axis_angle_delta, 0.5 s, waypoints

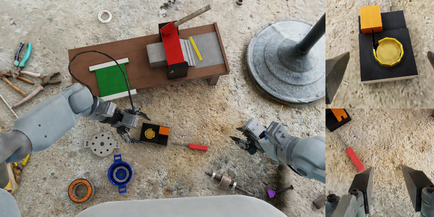R 320 -238 182, 40 41 -82, 72 -70 0, 35. L 373 54 55, -20 -67 -71, -95 32 -4, 85. Camera 104 7 1197, 29 -2 -96, -5 -100 0

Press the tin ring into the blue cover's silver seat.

right position: 0.1 0.0 0.5; rotation: -0.49 0.04 -0.87 0.5; gripper: 3.6
left position: -0.1 -0.4 0.5; rotation: 0.44 -0.46 -0.77 16.9; gripper: 8.2
